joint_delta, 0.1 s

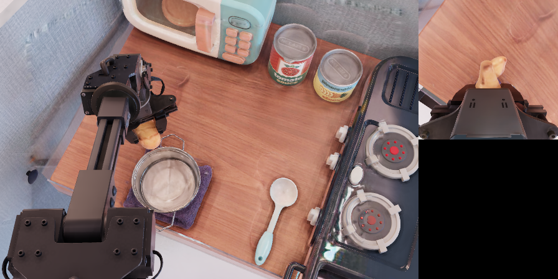R joints 24 14 16 -1 59 -21, 297 124 78, -1 -3 -100, 70 -72 1, 30. Camera 63 -71 767, 34 14 -93, 38 -92 0

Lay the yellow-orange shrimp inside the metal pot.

R479437585488474526470
